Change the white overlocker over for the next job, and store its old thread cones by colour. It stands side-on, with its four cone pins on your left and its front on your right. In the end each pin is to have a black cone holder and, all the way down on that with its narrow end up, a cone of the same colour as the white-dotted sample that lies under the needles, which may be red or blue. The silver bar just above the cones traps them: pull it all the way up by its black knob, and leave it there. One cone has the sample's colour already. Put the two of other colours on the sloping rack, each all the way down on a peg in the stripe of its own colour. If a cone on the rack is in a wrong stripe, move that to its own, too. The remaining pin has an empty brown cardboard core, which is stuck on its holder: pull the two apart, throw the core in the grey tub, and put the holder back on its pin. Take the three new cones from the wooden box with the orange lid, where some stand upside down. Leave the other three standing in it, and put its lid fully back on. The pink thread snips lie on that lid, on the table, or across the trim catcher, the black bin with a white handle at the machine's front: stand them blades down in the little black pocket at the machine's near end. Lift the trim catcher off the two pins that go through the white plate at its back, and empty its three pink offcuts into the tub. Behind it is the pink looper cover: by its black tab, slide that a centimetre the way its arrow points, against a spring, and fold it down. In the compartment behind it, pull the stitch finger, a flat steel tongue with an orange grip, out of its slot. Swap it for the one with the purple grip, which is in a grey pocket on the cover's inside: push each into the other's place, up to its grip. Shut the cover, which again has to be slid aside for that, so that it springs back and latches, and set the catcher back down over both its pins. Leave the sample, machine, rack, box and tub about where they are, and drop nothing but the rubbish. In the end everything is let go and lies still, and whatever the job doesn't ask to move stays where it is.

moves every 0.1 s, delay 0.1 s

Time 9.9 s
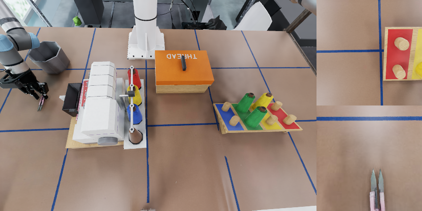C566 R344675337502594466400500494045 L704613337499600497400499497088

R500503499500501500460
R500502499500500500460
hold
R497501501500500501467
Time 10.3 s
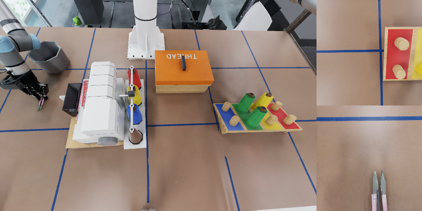C566 R344676336503594465400501494027 L704613337499600497400499497088

R500500500500500500479
R500500500500500500479
R500500500500500500479
hold
R500499500
R500498501
R500497501
R499496501
R500496501
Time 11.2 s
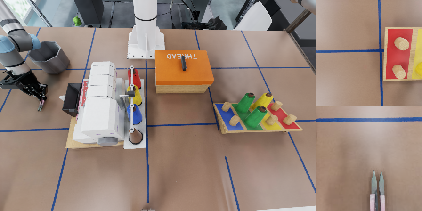C566 R344676336502594465400500494021 L704613337499600497400499497088

R500496501
R500496501
R500497501
R500497501
R500497500
R500498500
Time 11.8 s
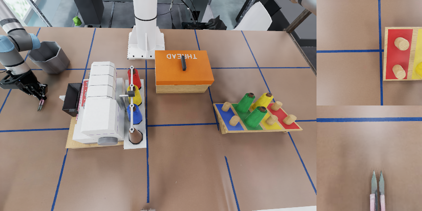C566 R344675336502594465400500494021 L704613337499600497400499497088

hold
R500500500500500500524
R500500500500500500524
R500501500500500500524
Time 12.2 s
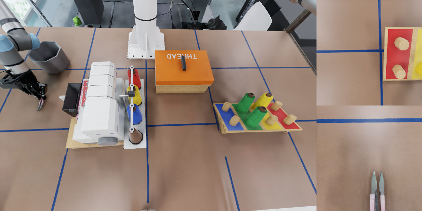C566 R344675336502594465400500494021 L704613337499600497400499497088

R500501500500500500524
R499487505500500500519
R498473511
R497457517
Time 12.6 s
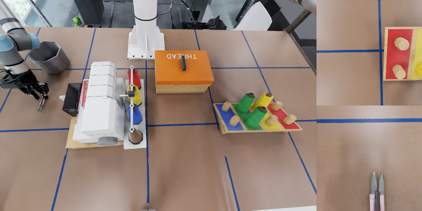C566 R344674336502594465400500494045 L704613337499600497400499497088

R496446521
R496447521
R497451519
R498465513
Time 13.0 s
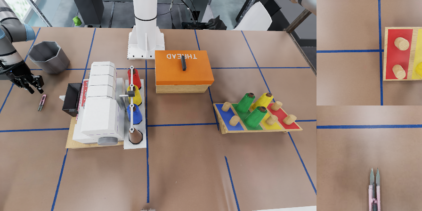C566 R343663341502594465400500494045 L704613337499600497400499497088

R499478509
R500488505
R500494502
R500497501
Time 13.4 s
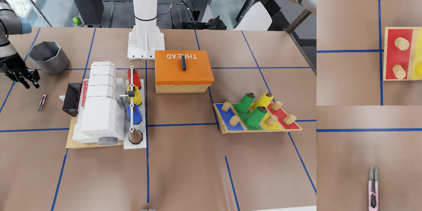C566 R343656343502594465400500494045 L704613337499600497400499497088

hold
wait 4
R501517494501501500500
R503533488501502500500
R504548483501503500500
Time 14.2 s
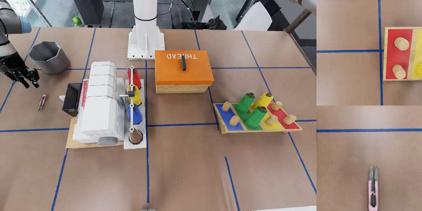C566 R343656343502594465400500494045 L704613337499600497400499497088

R506558479500504500500
R505552481
R504544484
R503533488
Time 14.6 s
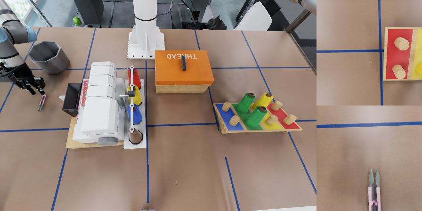C566 R344668339501594466400500497045 L704613337499600497400499497088

R502525491
R502517494
R502511497
R501506498500500500460
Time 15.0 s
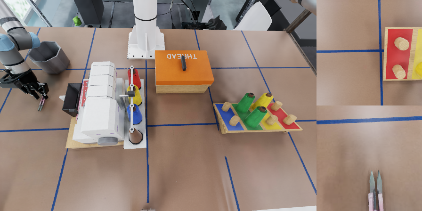C566 R344675336501594466400500498045 L704613337499600497400499497088

R501504499500500500460
R501502500500500500460
R501502500
R501501500500500500467
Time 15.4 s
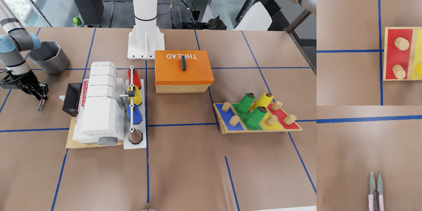C566 R344676336501594466400500498027 L704613337499600497400499497088

R501501500500500500479
R501501500500500500479
R500501500501500500479
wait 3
R499488506
R499475510
R500456517
